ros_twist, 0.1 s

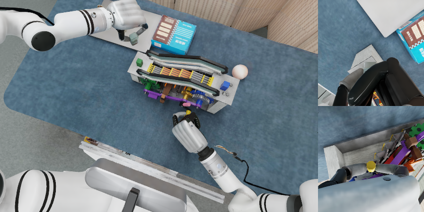R 293 -61 118, 78 13 -61, 8 95 31, 13, tips 3 101 116, -8 117 143, -14 81 85, -30 80 74, -46 82 66. L 475 204 201, -8 -11 -99, 78 -63 0, 27, tips 8 96 123, 27 120 144, 22 86 74, 40 82 70, 57 84 62. Camera 138 -5 751, 24 8 -97, 33 -94 1

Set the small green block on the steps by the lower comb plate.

right_twist: {linear: {x: 0.000, y: 0.000, z: 0.000}, angular: {x: 0.00, y: 0.00, z: 0.00}}
right_gripper: {position: 0.000}
right_thumb: {thumb_x: 0.000, thumb_y: 0.000, thumb_z: 0.000}
right_index: {index_x: 0.000, index_y: 0.000, index_z: 0.000}
right_middle: {middle_x: 0.000, middle_y: 0.000, middle_z: 0.000}
right_ring: {ring_x: 0.000, ring_y: 0.000, ring_z: 0.000}
right_little: {little_x: 0.000, little_y: 0.000, little_z: 0.000}
left_twist: {linear: {x: -0.041, y: -0.082, z: 0.032}, angular: {x: -0.04, y: 0.01, z: -0.59}}
left_gripper: {position: 0.000}
left_thumb: {thumb_x: 0.000, thumb_y: 0.000, thumb_z: 0.000}
left_index: {index_x: 0.000, index_y: 0.000, index_z: 0.000}
left_middle: {middle_x: 0.000, middle_y: 0.000, middle_z: 0.000}
left_ring: {ring_x: 0.000, ring_y: 0.000, ring_z: 0.000}
left_little: {little_x: 0.000, little_y: 0.000, little_z: 0.000}
